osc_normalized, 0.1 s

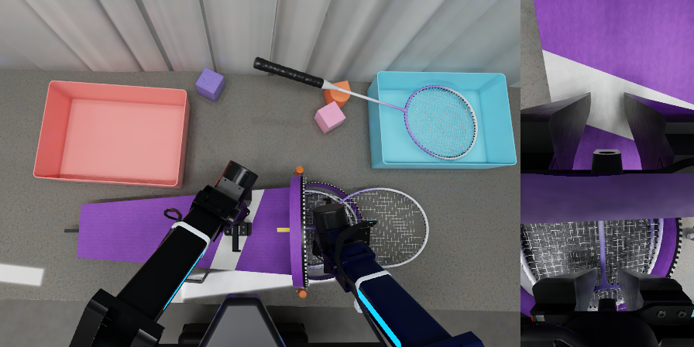R 319 -180 58, 27 -4 -96, 96 1 27, 27. L 350 6 91, -1 -24 -97, -100 0 1, 31. Camera 307 -1 897, 17 -3 -98, 1 -100 3

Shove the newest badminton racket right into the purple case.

[0.004, -0.093, 0.082, 0.074, 0.124, 0.004, 0.36, 0.000, 0.000, 0.000, 0.000, 0.000, 0.000, 0.24]
